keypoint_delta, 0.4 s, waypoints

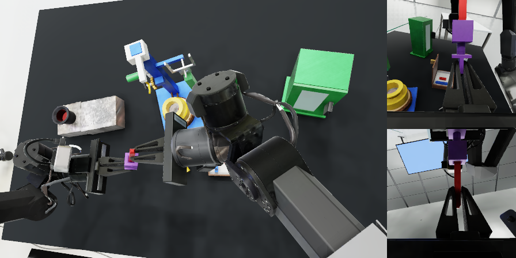R -191 398 37, -98 20 -7, 4 -15 -99, 8. L -248 482 22, 100 -4 4, 4 -14 -99, 5. Camera 703, -23 96 18, 97 23 0

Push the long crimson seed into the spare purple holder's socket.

R495509498501501493501503509 L500500500500501505500499495
